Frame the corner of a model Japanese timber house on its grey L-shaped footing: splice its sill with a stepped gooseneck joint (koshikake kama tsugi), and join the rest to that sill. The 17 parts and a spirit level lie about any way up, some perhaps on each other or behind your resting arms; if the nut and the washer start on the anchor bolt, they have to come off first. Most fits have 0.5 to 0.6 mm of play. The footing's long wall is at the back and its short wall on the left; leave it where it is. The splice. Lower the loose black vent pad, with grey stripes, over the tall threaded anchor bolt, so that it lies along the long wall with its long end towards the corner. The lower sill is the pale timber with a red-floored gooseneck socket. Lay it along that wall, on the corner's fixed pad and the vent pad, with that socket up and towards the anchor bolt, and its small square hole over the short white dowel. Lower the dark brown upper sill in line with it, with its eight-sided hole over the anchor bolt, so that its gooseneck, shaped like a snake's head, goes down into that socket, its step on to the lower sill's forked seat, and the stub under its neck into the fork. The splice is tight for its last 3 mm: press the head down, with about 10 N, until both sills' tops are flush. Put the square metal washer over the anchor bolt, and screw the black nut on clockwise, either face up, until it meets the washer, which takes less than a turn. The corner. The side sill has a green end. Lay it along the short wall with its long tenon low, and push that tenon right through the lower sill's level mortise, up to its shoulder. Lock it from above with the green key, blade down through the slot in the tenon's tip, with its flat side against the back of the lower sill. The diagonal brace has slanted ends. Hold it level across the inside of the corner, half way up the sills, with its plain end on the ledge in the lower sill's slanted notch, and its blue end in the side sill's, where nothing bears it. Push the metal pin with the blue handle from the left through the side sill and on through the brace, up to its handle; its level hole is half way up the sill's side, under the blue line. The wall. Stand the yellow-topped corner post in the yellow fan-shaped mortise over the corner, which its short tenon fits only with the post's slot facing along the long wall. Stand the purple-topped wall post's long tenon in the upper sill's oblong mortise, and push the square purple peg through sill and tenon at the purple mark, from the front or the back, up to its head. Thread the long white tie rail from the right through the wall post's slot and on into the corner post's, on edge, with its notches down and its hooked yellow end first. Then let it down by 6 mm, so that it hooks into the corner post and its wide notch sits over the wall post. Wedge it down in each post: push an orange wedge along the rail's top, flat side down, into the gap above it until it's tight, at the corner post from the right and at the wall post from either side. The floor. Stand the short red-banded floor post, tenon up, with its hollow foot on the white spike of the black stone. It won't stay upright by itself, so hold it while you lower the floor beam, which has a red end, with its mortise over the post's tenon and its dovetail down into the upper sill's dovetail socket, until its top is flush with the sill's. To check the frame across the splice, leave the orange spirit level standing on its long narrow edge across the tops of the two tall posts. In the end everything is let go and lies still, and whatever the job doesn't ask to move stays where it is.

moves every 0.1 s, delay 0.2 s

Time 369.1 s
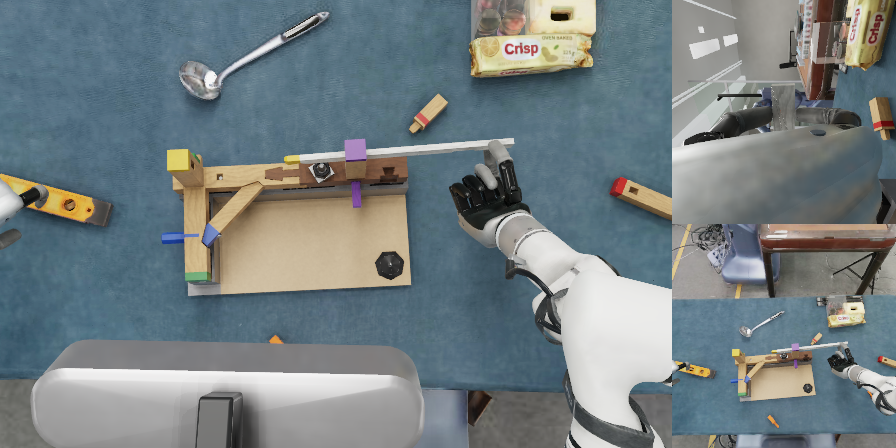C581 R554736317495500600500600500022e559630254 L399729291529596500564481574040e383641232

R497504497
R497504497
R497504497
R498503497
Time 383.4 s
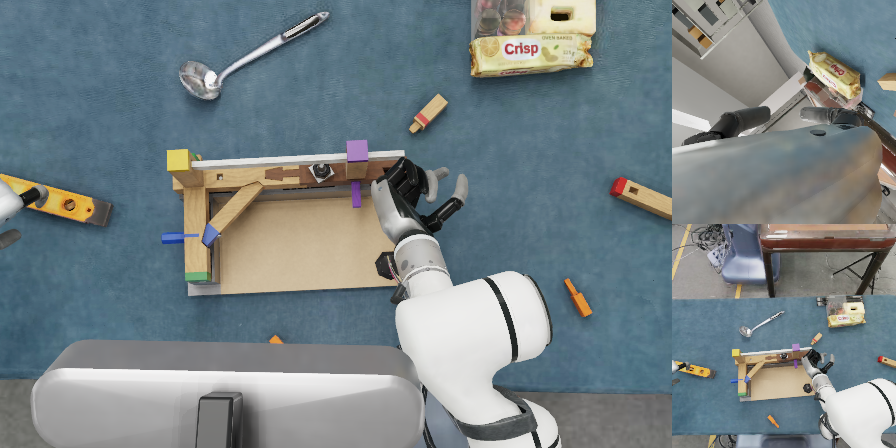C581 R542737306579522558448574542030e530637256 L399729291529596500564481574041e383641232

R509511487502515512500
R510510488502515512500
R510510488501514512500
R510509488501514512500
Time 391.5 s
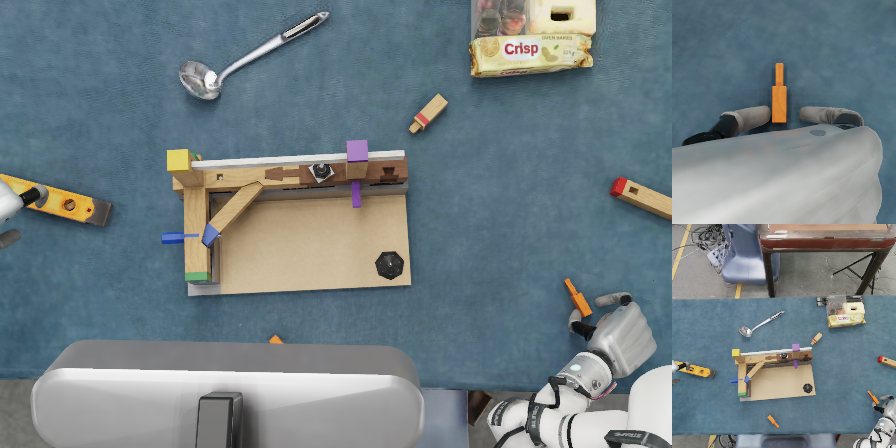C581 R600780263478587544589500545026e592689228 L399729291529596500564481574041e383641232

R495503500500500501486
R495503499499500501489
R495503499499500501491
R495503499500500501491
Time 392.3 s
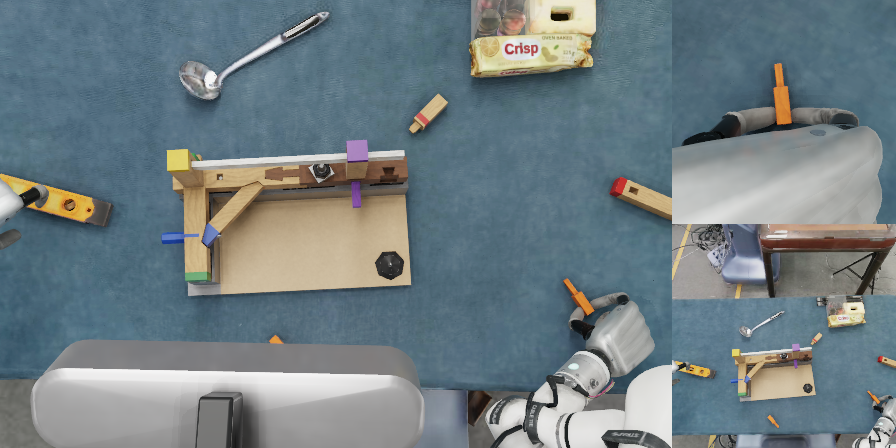C581 R600781264478587545589499545014e591689228 L399729291529596500564481574041e383641232

R496503499
R496503499
R496503499
R496503499
R496503499
R496495499
R496487499
R497472505500499500491
R500460510500498498491
R490457522501494499491
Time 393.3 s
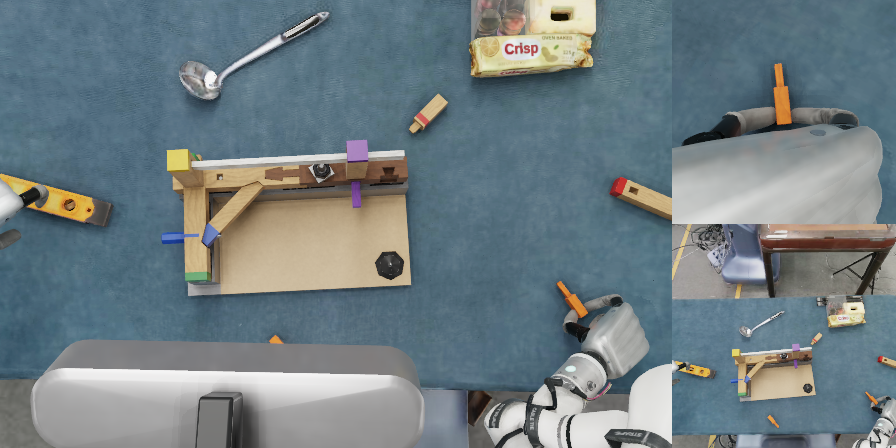C581 R597778263475587543589502546014e592687230 L399729291529596500564481574041e383641232

R482457531501491500491
R477457537501489501491
R477457537501489500491
R473460537501489500491
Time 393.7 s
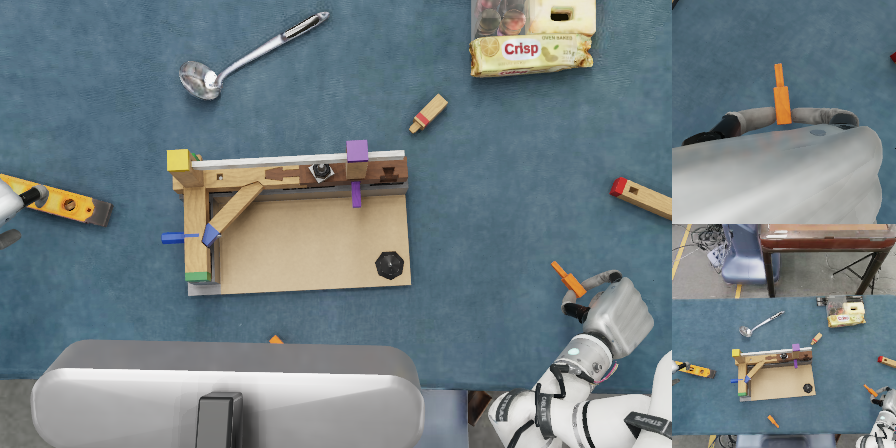C581 R589761273469587539582503557014e593673237 L399729291529596500564481574041e383641232

R470462537501489500491
R472469531501490501491
R476475525502492501491
R478480521501493500491
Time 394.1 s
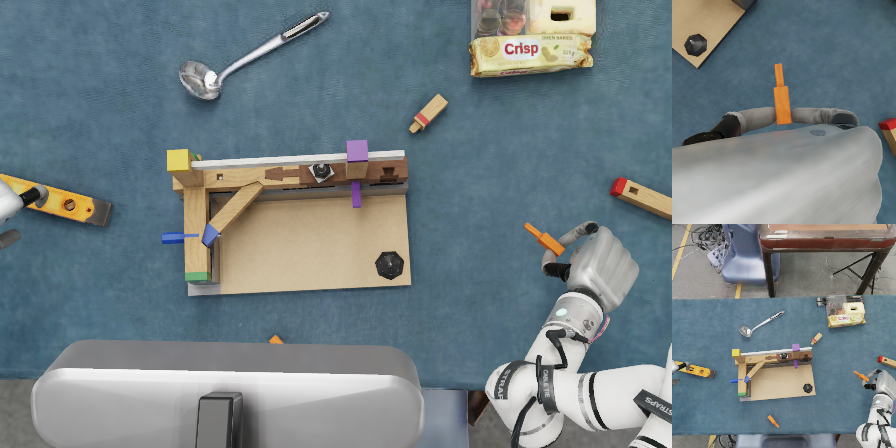C581 R578749285464587534573504568014e590661243 L399729291529596500564481574041e383641232

R486485516501496499491
R485485516502496500491
R482483518501494500491
R477479523501493500491
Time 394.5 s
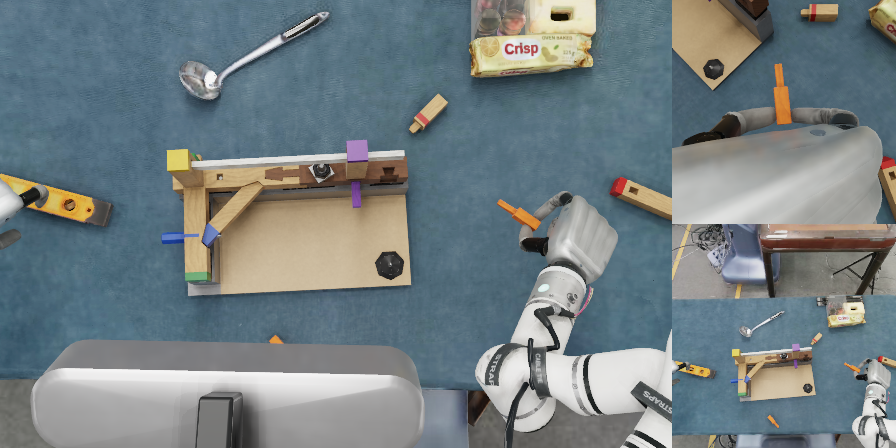C581 R568742292460586530566505575014e586653247 L399729291529596500564481574041e383641232

R486484517501496500491
R484485515502495500491
R479484514502494500491
R471481517503493501491
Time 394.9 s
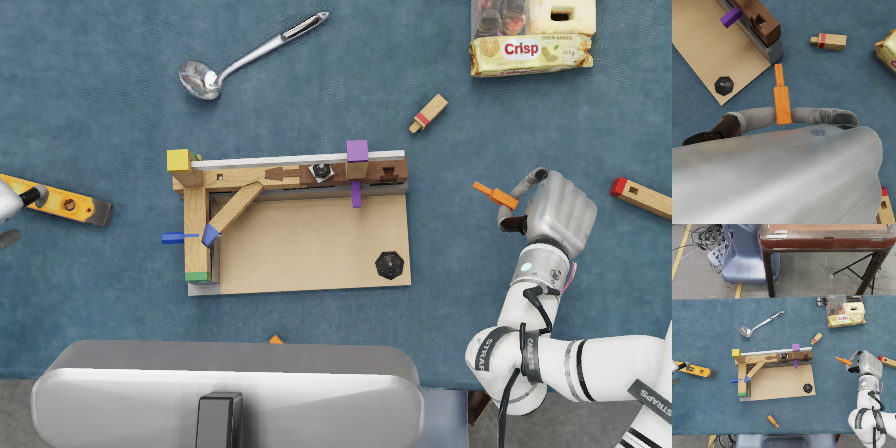C581 R559737298456586526559505580014e583649248 L399729291529596500564481574041e383641232

R483487512502496500491
R482487512502495500491e489488505
R477486512502494500491e487486505
R471483514502493500491
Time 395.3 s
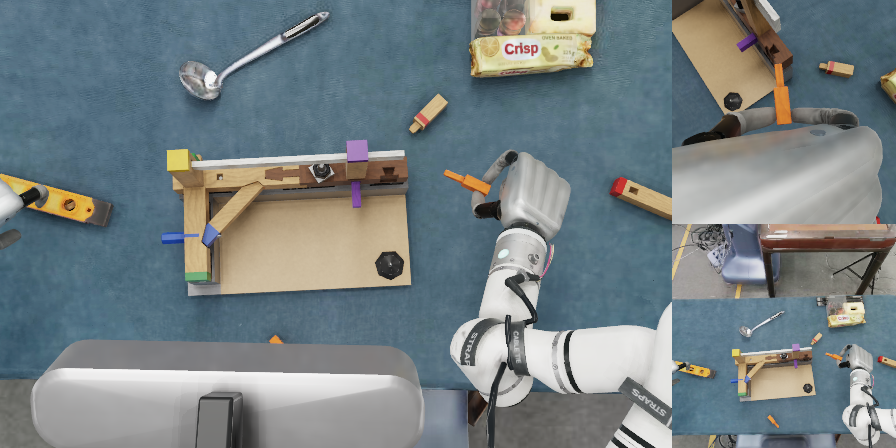C581 R548733302453585523551505586014e579645251 L399729291529596500564481574041e383641232

R482488510501496500491
R481487512502496501491
R476486512502494500491
R469483515503493501491
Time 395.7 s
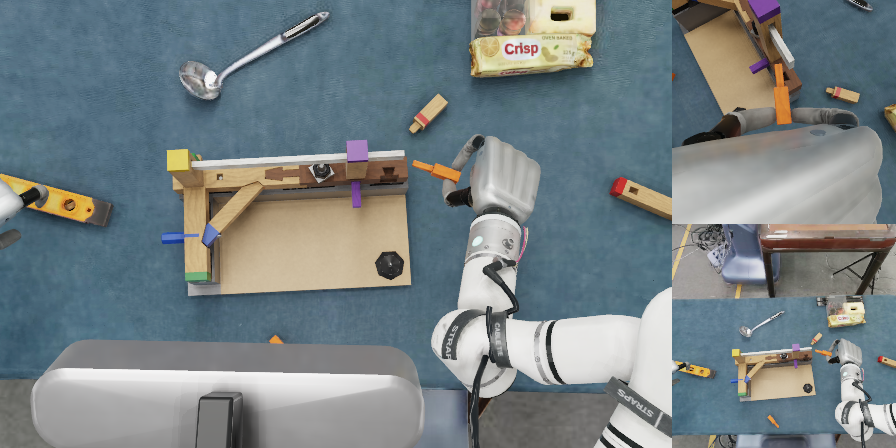C581 R539729305450585520544505590014e575642252 L399729291529596500564481574041e383641232

R480487511502496500491
R480490508502496500491
R473491507501494500491
R464491507501492500491
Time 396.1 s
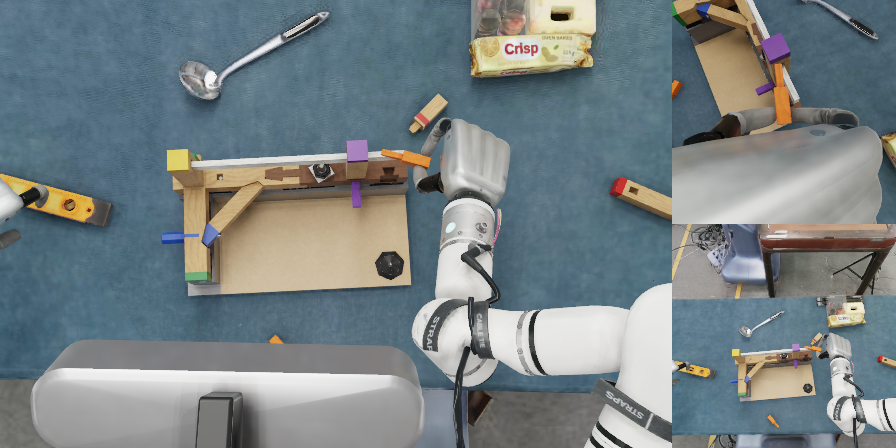C581 R527724309449584517535503594014e570639254 L399729291529596500564481574041e383641232

R475494505501495501491
R476495504501496501491
R471494505501494500491
R463492506502492500491
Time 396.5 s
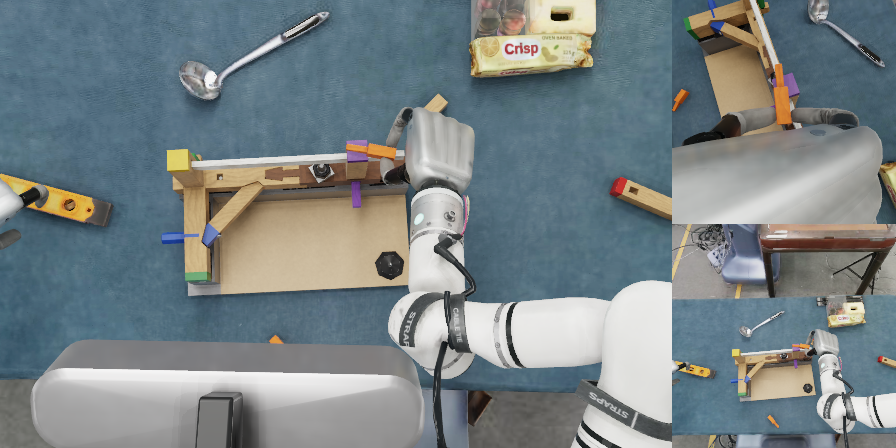C581 R516721311447584513527502596014e565639255 L399729291529596500564481574041e383641232

R476495504501496500491
R475498503500496500491
R470500504501494500491
R462500504501493500491
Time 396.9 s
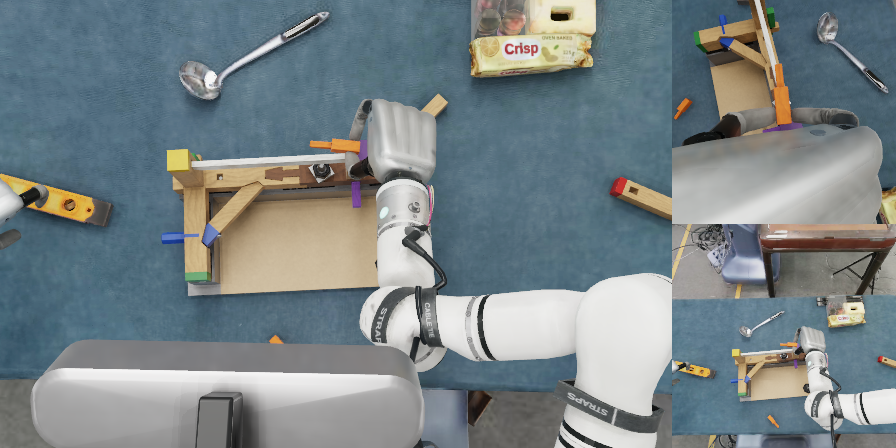C581 R504720312447584509519501598014e559639257 L399729291529596500564481574041e383641232

R477500503501496500491e484499502
R478506502500496500491
R476514502500495498491
R467517501500494498491
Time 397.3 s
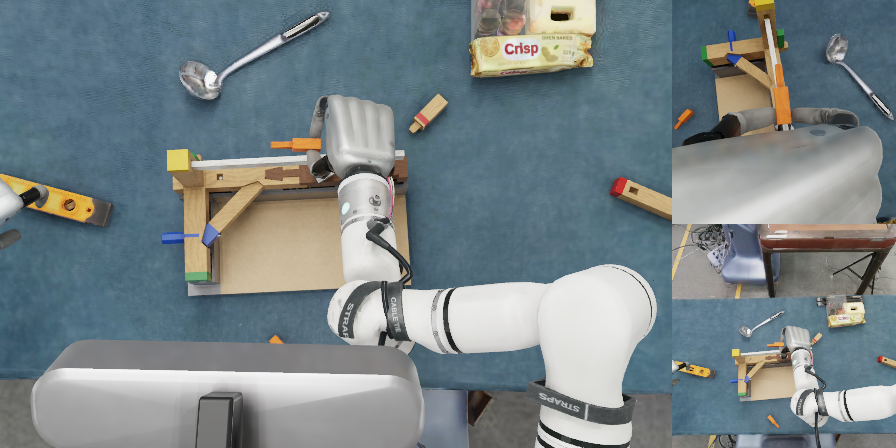C581 R493720313446584506511500599014e551640259 L399729291529596500564481574041e383641232

R478511501501497498491
R479511502501497498491
R478512503501496498491
R476513501500496499491
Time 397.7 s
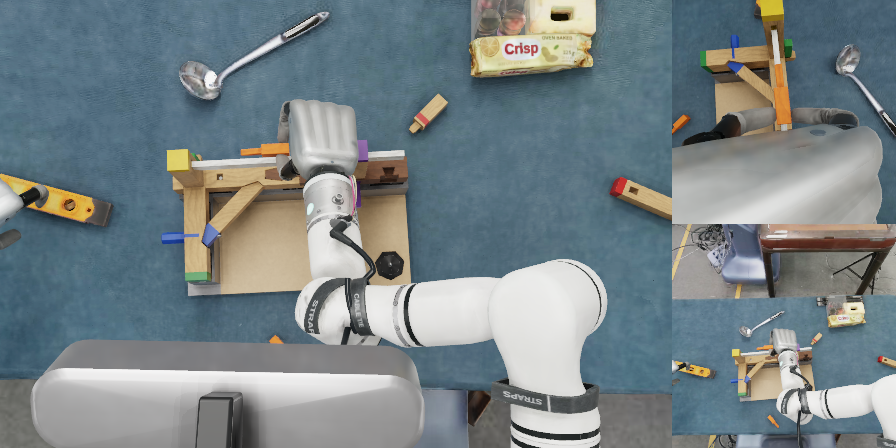C581 R483725313447585502504500600014e544644260 L399729291529596500564481574041e383641232

R482511501500497499491
R486508501
R489506502500498499491
R491505501
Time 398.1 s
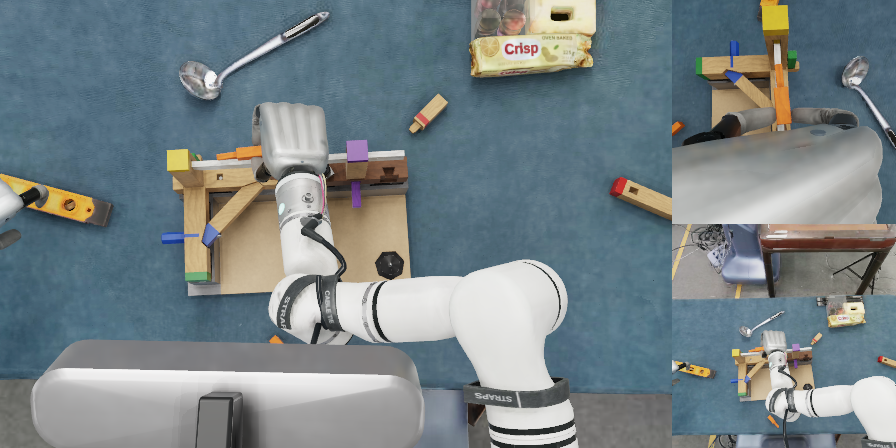C581 R474730313448586499499500600014e538648260 L399729291529596500564481574041e383641232

R493505501500499499491
R494505501
R495504501501499499491
R495504501
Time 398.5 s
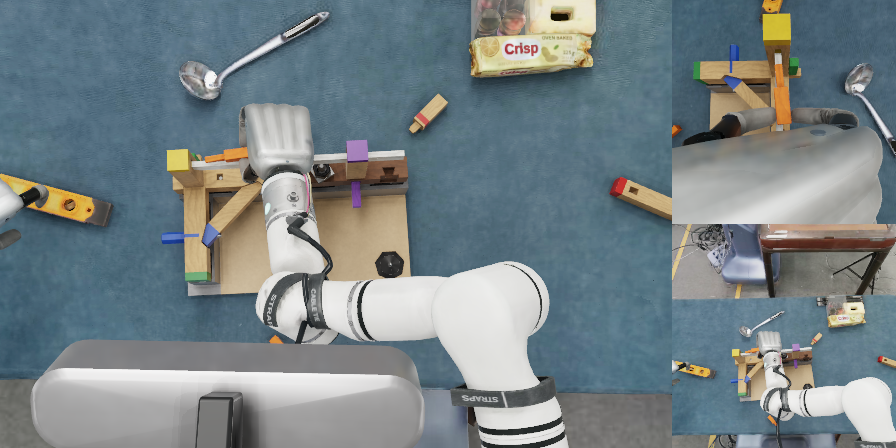C581 R470732313449586498496500600014e535650260 L399729291529596500564481574041e383641232

R496503501
R498501502
R499501502500499500491
hold
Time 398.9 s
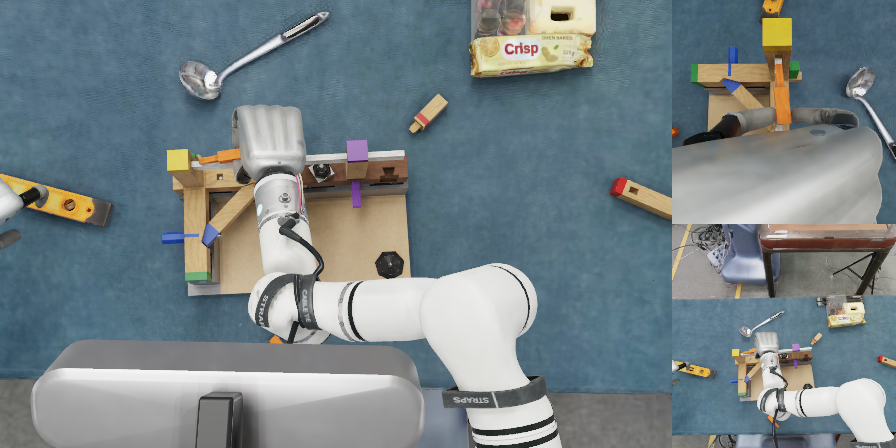C581 R468733313450586498496500600014e533651259 L399729291529596500564481574041e383641232

hold
R502499502
R502499502
R502500502
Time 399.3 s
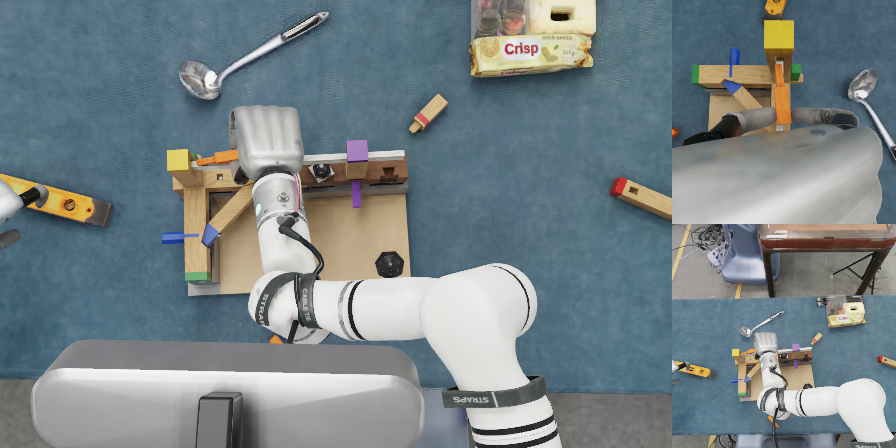C581 R467733313450586497494500600014e533652259 L399729291529596500564481574041e383641232

hold
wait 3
R499501499500502500491
R497503497500504501491
R495504495500505501491
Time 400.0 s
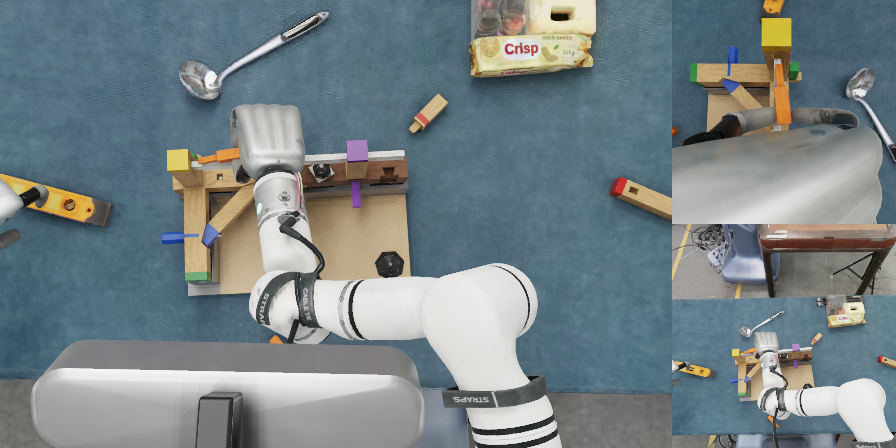C581 R468733314450587498496499600014e532652259 L399729291529596500564481574041e383641232

R495504494499505501491
R495502496499503501491
R495502497
R495501499
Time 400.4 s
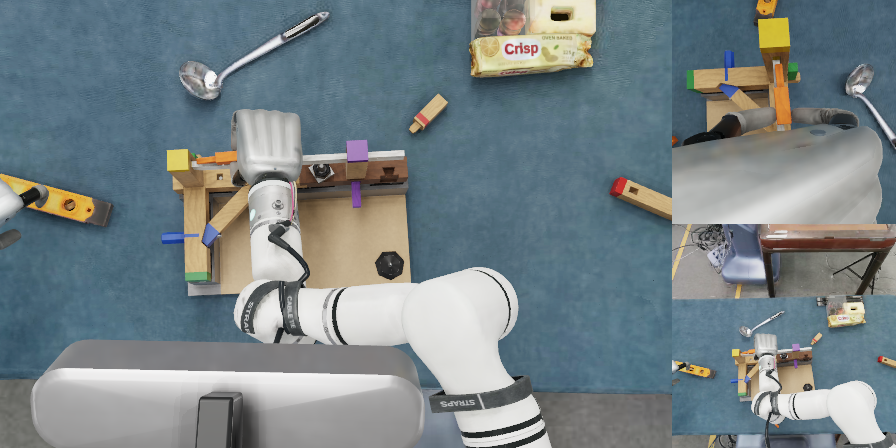C581 R467735312449586501502500600014e529654259 L399729291529596500564481574041e383641232

R494501498
R494500498
R494501498
R494501499
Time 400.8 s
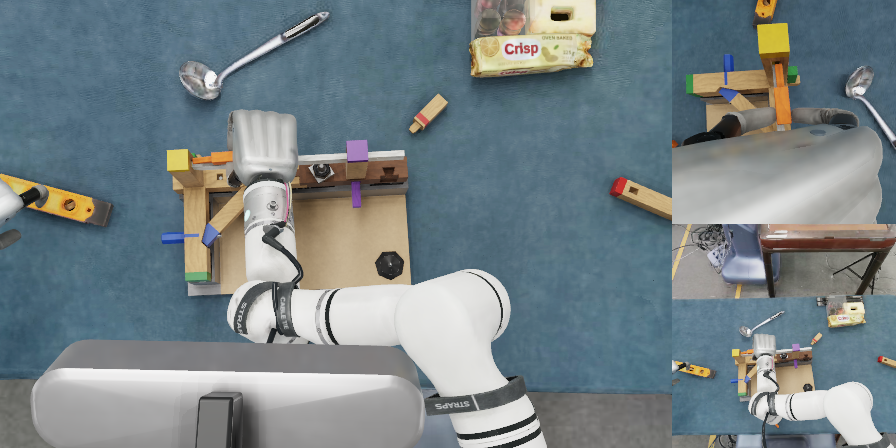C581 R465735312449586502502500600014e528654258 L399729291529596500564481574041e383641232

R493501498
R492501497
R493501497
R493501497
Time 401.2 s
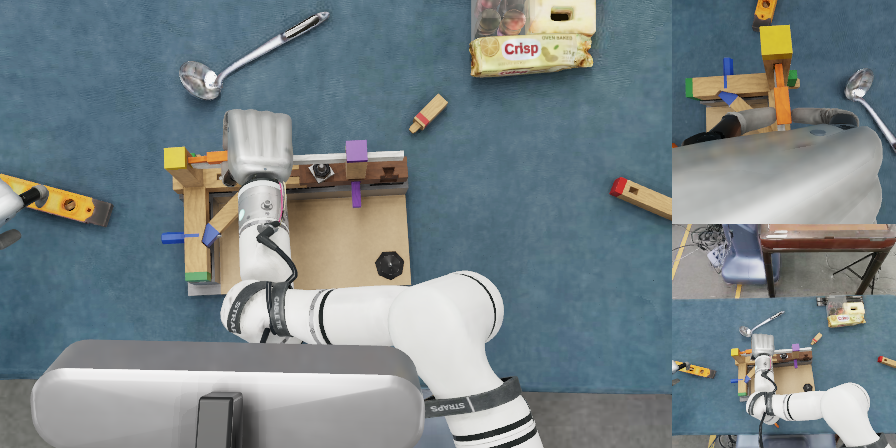C581 R464734313449586502503499600014e527654258 L399729291529596500564481574041e383641232

R492501497
R500500500500500500491
R500500500
hold
